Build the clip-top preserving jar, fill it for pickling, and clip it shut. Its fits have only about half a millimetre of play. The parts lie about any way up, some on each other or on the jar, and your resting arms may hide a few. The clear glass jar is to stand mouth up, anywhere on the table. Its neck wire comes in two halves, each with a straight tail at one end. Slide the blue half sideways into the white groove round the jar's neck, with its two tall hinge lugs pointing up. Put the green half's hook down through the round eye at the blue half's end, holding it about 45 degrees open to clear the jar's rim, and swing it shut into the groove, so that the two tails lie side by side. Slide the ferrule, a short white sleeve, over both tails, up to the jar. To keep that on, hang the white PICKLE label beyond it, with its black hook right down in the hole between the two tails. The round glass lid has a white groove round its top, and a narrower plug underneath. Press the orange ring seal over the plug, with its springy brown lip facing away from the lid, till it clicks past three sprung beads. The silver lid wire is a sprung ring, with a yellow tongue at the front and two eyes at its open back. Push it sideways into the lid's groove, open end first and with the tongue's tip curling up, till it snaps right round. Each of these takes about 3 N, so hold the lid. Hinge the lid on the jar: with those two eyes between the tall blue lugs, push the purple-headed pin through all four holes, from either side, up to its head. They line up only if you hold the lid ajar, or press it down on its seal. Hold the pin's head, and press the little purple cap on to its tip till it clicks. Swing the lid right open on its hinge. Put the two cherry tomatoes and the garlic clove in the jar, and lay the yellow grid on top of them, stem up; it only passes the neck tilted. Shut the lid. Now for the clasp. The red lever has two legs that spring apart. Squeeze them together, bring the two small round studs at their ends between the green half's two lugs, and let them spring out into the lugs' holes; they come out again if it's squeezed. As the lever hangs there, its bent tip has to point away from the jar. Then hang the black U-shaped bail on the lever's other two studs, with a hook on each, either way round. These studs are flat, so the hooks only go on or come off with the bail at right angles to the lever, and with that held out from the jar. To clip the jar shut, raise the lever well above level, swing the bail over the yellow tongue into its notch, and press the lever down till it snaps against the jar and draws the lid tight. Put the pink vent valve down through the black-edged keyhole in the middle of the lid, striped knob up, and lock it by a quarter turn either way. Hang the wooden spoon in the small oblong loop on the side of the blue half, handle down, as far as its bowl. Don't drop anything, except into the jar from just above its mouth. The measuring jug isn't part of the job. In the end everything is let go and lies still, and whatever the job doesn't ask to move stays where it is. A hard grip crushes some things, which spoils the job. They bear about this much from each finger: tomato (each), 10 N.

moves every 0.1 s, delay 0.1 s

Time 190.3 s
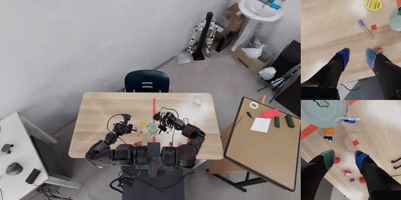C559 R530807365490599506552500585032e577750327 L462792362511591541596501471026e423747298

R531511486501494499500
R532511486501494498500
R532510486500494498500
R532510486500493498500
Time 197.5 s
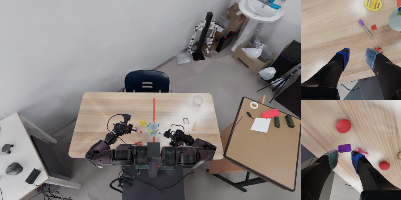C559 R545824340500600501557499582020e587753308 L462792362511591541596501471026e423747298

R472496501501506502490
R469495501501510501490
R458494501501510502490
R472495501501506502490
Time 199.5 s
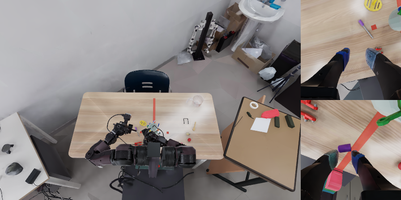C559 R502826339499600503587500550020e551770314 L462792362511591541596501471026e423747298

R492502501
R494502501
R497501501
Re498502495
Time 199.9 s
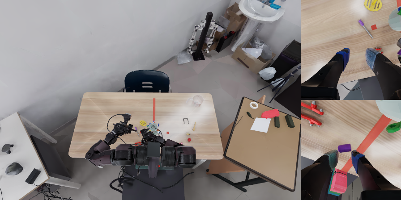C559 R499827339499600503588500548020e549770314 L462792362511591541596501471026e423747298

Re498502495
hold
hold
hold
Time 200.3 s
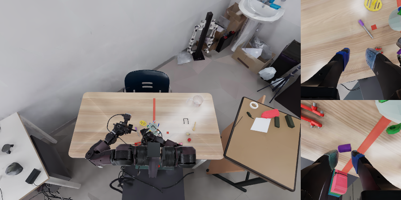C559 R499827340499600504588499548020e548771313 L462792362511591541596501471026e423747298

hold
hold
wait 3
R501507498500502500490
R501513498501503499490
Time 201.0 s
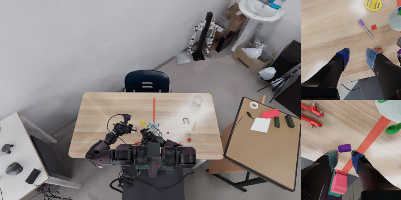C559 R499827340499600504588500547020e548771313 L462792362511591541596501471026e423747298

R501514497501503499490
R500511498
R500509498501502500490
R499507499
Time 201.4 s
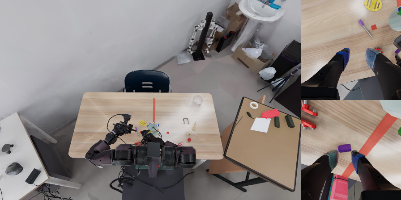C559 R500832339500600505589498545020e547771311 L462792362511591541596501471026e423747298

R499506499
R499505500e494502493
R499506500e494502493
R499506499
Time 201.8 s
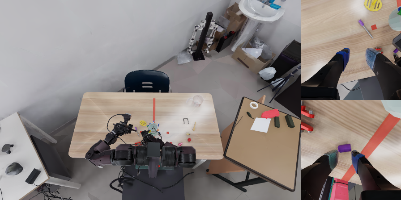C559 R499834339500600505590498544020e546772309 L462792362511591541596501471026e423747298

R501504499
R501502499
R501501499500501499514
R501501499499501499511
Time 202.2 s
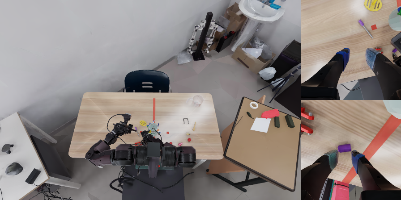C559 R499835339500600506590498544021e545772309 L462792362511591541596501471026e423747298

R501501499499501500509
hold
hold
hold
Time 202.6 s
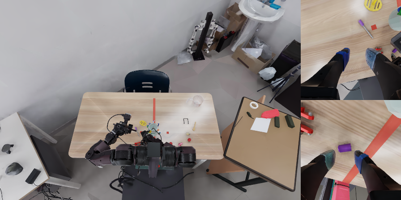C559 R499835339500600505590498544030e545772309 L462792362511591541596501471026e423747298

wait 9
R500494500
R500488500
R502478502
R503470505
R513471512506500501500 L504511502498495499500
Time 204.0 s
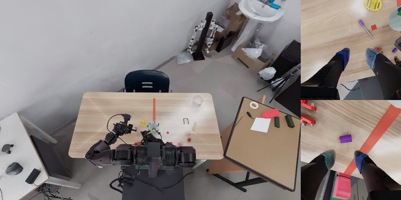C559 R501829337500600501591499542030e548772309 L462792362511591541596501471026e424749299

R522474516508501502500 L508522504495491498500
R529478515508502501500e525500491 L513527504494490497500
R530479515508503502500e523500487 L515525506495489497500
R529480511506503503500 L515525506495490497500
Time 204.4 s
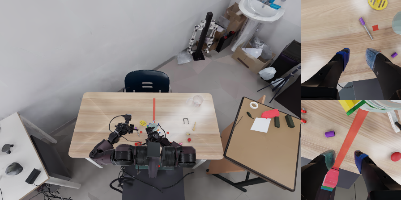C559 R510819342497599512592498540030e557771308 L464801363507593536599498486026e428754301

R532481512506503502500 L515525506495490496500
R520487509504502501500 L510515504497493497500
R520488509504502501500e512498490 L511516504497494498500
R523484510505502503500e515497488 L511520506496491498500
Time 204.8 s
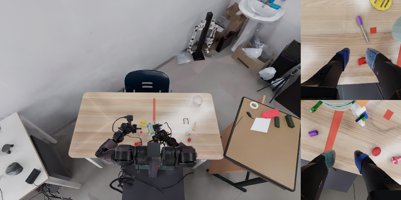C559 R520814346496598517593498536030e566770304 L468809365506595531600494498026e435760304

R531481512507503502500 L514525506495490497500e527520505
R521488509505502501500 L511515505498494498500e522516501
R520488509505501501500 L512517502497493497500
R524484510505502502500 L512523501495491497500
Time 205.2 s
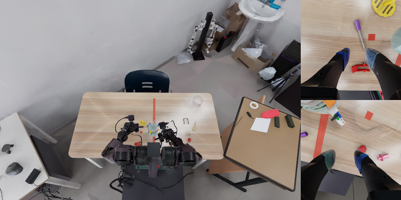C559 R529809349493597523595499532030e572767301 L471817367505596527599492509026e442765306

R532480514507503501500 L513527504494489497500
R520487510505502501500 L511516504497493498500
R520487509505502501500 L507504503e516508499
R524484510505501502500 L503499502e513506496
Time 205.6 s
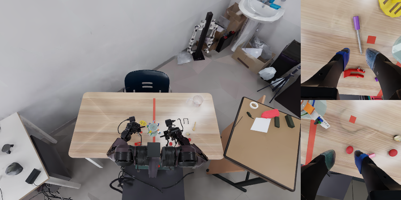C559 R538803352492595529596500529030e579763298 L474823368504597523598492520026e448768308

R531482513507502501500 L504500500
R521487509505502501500 L504502497
R517490506503502500500e515487498 L502501499
R515490507503501501500e515486499
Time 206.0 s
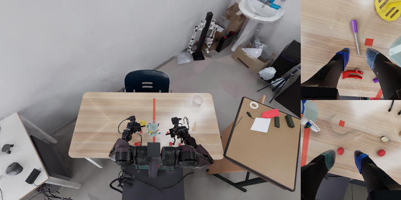C559 R547798356490593534597501526030e584759295 L474823368504597523597491520026e450770307

R517490508504501500500 Le509504496
R513491507504501500500 Le510505496
R509494504 L502501498
R507494504502500500500 L501501498
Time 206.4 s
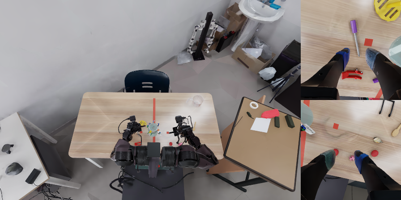C559 R553795358491592538597500523030e588755294 L475823368505597523597490520026e452770306

R506495504
R506496503502500500500
R506496503502500501500
R506496503 Le508503497
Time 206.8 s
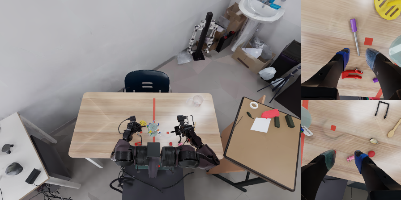C559 R556793359490591540597500523030e590754293 L475823368505597523597491520026e453771306

R504497503502500500500e505494500 Le509503497
R501498502e504495500
hold
hold
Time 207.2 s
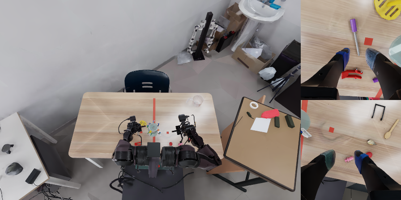C559 R557792360491591541597500522030e591752293 L475823368505597523597490520026e454771305

hold
hold
hold
hold
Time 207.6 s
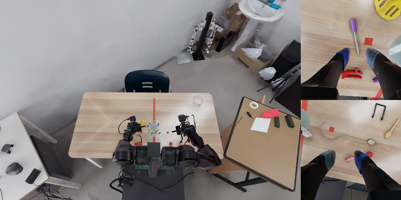C559 R557792360491591541597500523030e591752293 L475823368505597523597491520026e454771305

hold
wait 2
L500508500
L501516500499500501500
L501514499
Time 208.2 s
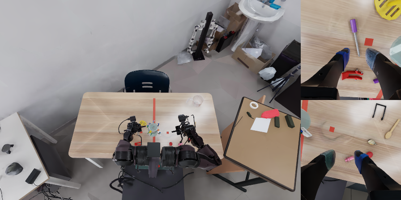C559 R557792360490591541597500523030e591752293 L474826368504597522598491520026e455772305

L502511500
L502510501501500501500
L502511500
L502509500e510502500
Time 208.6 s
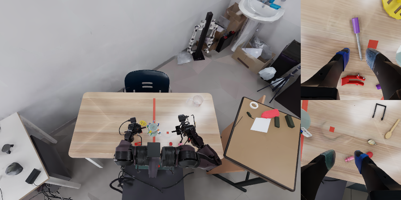C559 R557792360490591541597500523030e591752293 L475831367503598521598492521026e457772305

L501508501e509502500
L502507501
L501505500
L500505501
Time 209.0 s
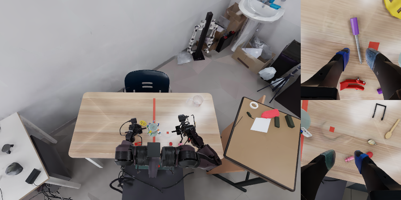C559 R557792360490591541597500523030e591752293 L476833367503598521598492520026e460773305

L500506502
L500505501
L501501501
hold
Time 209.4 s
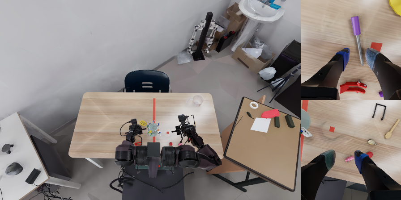C559 R557792360490591541597500523030e591752293 L476835367503598521598493520026e460773305

L500499502500500500474
L500499502500500500474
L500500502501500500487
hold
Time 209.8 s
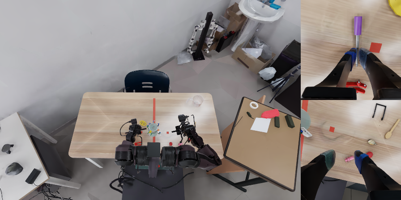C559 R557792360490591541597500523030e591752293 L476835367503598521598493520004e460773305

hold
hold
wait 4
R491498500500493500494 L500485500
R481496500501487501494 L500470499
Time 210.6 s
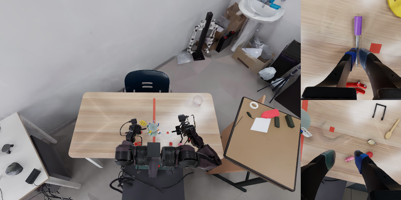C559 R556792359489591541597500526028e591752293 L476834367503598520598492521004e460773305

R483496500501489501500 L500471502
R480496500501488502500 L501481502506507501497
R475495499501484502500 L505487499510513501497
R471493499501481502500 L508487496513515501497
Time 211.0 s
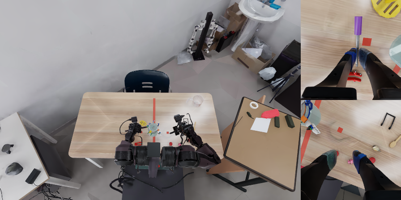C559 R548791359480590539590500544025e590753296 L478824368506596528599491511004e457772303

R471493500501481502500 L509489494513515501497
R471493501502481502500 L509489494512516500497
R471493500502482502500 L509489494512516501497
R472494500501482502500 L508489495513515501497
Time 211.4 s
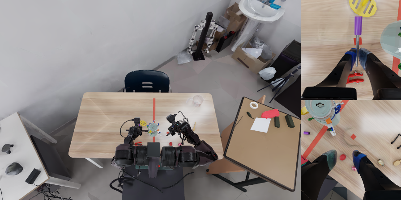C559 R536788359468588534575501567025e588755302 L481820367513589544599492488004e453771296

R472494500501482502500e494501520 L510489494512516500497
R473494501501482502500e494499521 L508489494512516501497
R473493501501481501500 L509488495513516501497
R473493502502481502500 L509488494513516501497
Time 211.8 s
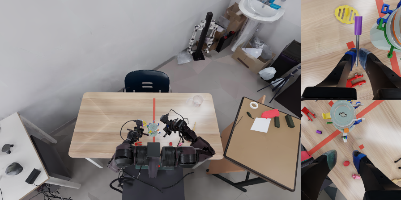C559 R525786358458587525555502584025e584756309 L486815366525580555594495465004e448769291

R472493501502482502500 L509488494512516501497
R473494500501482502500 L509489494512515501497
R472494500501482502500e489496525 L509488495513515501497
R484496502501490501500e496493518 L509488495513516501497
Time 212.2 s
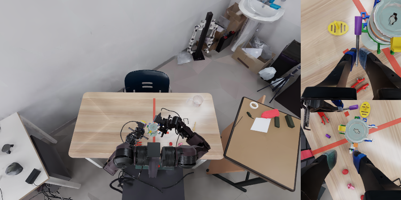C559 R514784358450585515531501595025e580757316 L490811365537569562584504446004e443766288

R495498502501497500500 L509488495513516501497
L509488495513516501497
L510488495512516501497
L509489496512516502497
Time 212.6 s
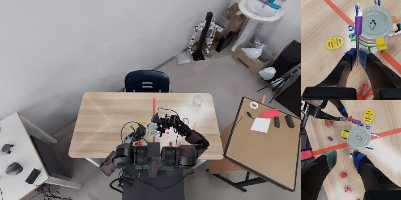C559 R513783358450585514528501596025e580755319 L494806364552557564570515430004e438763287

Re504493504 L509488496513516501497
Re504493505 L509488497514516501497
R503501502 L508489498513515502497
L508490498512514502497
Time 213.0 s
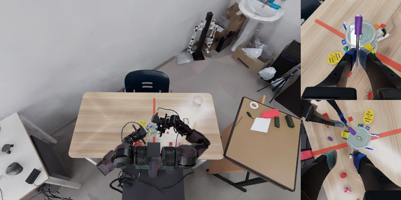C559 R513783358450585514528500596025e580754319 L499801362565546560553529420004e435761289

L507490499511512501497
L505492499509510501497
L502495500505506501497
L502496500504505501497
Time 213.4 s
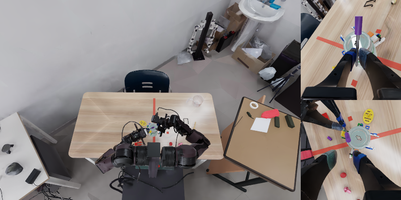C559 R513783358450585514528500596025e581754320 L501798361573539556542538418004e433760291

Re503494504 L504494499506507501497
Re503494504 L505493499507508501497
L505493499507508501497
L503496500505505500497
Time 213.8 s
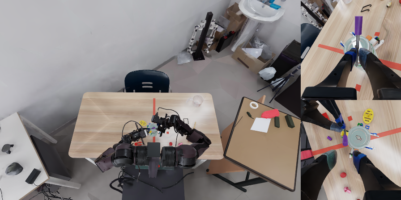C559 R513783358450585514528500596025e582753320 L503796360578535551534545417004e433760293

L501498501502502500497
hold
hold
hold
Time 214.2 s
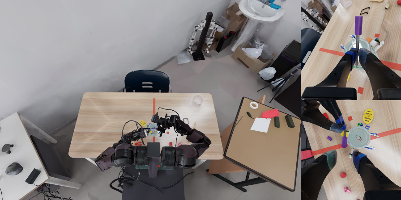C559 R513783358450585514528500596025e582753320 L503796361579534551533546418004e433759293

hold
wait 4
R496506500499499499500
R493510500498499498500
R491511500
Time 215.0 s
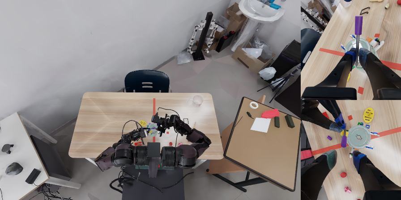C559 R512786358451586513528502596025e581753321 L503796361579534551533546418004e433759294

R492509500
R494508500
R494507499
R495506499
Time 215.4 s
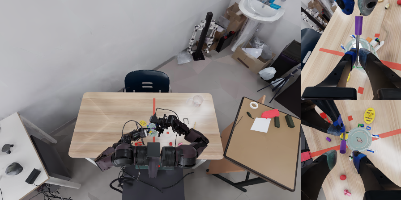C559 R510788359451586513528501596025e579754322 L503796361579534551533546418004e433759294

R495506499
R495507499
R495507498
R497504498
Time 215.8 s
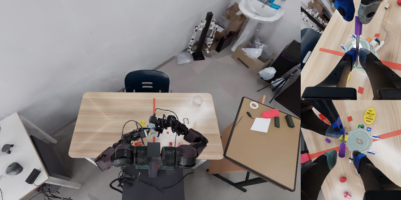C559 R509790359451586513528501596025e578755322 L503796361579534551533546418004e433759294

R498502498
R498501498500499499475
R498501498500499499475
R498501500500499500488
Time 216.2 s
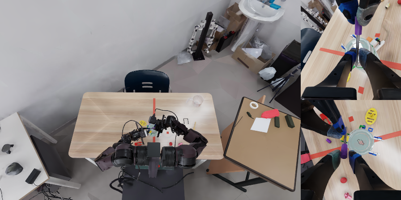C559 R509791359451587512527502596010e578755322 L503796361579535551533547418004e433759294

R499500500500499500491
R500500500500500500491
R499500500500500500491
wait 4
L500499499500501500514
L500500499500500500511
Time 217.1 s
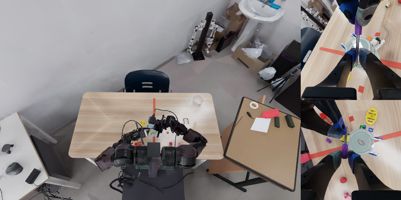C559 R508791359452587512527502596009e577756322 L503796361579535551532546418007e432759294

L500500500500500500507
L498501502
L498501502
L499502501
L494499497
L489496494
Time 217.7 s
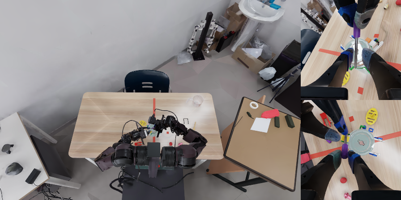C559 R508791359452587512527502596009e577756322 L503796360579535550532547418014e432759293

L490497494
L491497495
L492496495
L492496495
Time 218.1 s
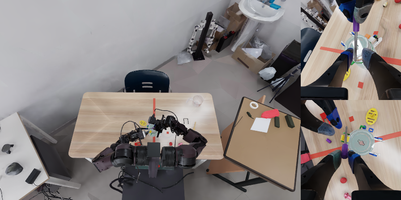C559 R508791359452587512527502596009e577756322 L499795358579535550531547418014e429756292

L493497495
L493497495
L493496496
L493496496
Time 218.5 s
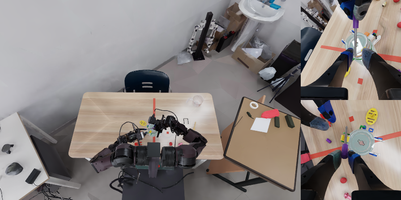C559 R508791359452587512527502596009e577756322 L497794357579535550531547417014e427753291

L496497497
L498499498
hold
hold
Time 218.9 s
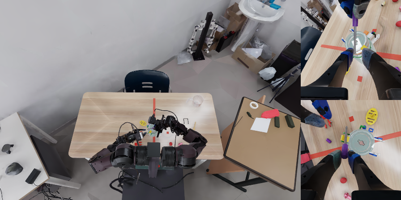C559 R508791359452587512527502596009e577756322 L496793356579536550531547417014e426752290

hold
hold
hold
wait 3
R508502501508499502491 L501503500495494499514
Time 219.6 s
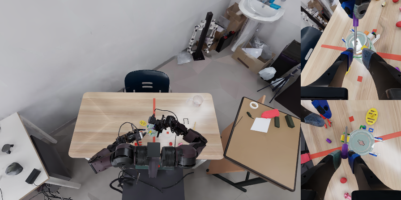C559 R508791359452587512527502596009e579755320 L495793356579535550532547417014e427752289

R515503503516497504491 L502506499491488498514
R523507500517496503491 L503508496488486498508
R522507499517497504491 L505508495488486498500
R522507499517497504491 L505508496488485498500
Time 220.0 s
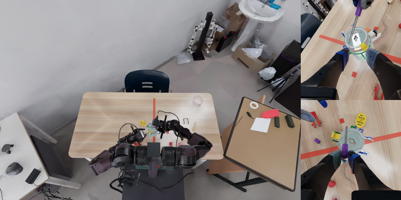C559 R514791362445577531524479595009e585753312 L495795356569542559547536419027e428753287

R522507498517496504491 L505508495488485497500
R522507499517497503491 L505507495488486497500
R522508499517497503491 L505508496488486497500
R522508499517497504491 L505507497488485497500
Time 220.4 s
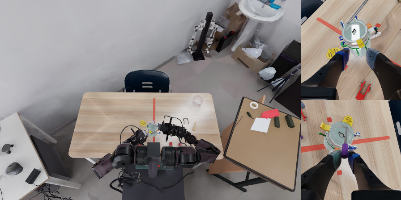C559 R521792362437562547521456587009e593748302 L496798355557550565564522427027e432757283

R524510500517498503491 L506507496488485497500
R523510499517498503491 L507506495488486496500
R522510499517497504491 L507507495488486496500
R522511499516497503491 L507507496488485497500
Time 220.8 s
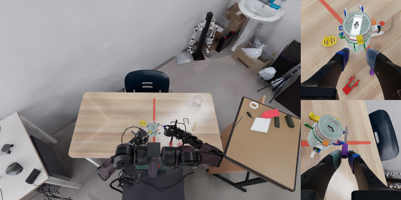C559 R529793364430541559522435572009e595745297 L497801354544559568580509440027e438761280

R523511500516497503491 L507507496488486497500
R520511500517497504491 L507503497493492497500
R517512500517498504491 L505500499498498498500
R510520499512498503491 L502500500
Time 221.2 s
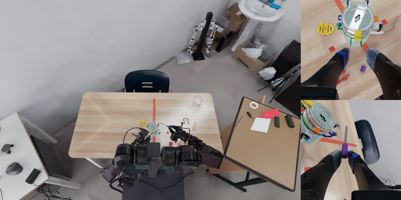C559 R537795365426521564524419554009e594748296 L498803353537565566587501450027e443764278

R505525499507499501491
R501522499504500501491
R499516501504500501491
R499513501503499501491
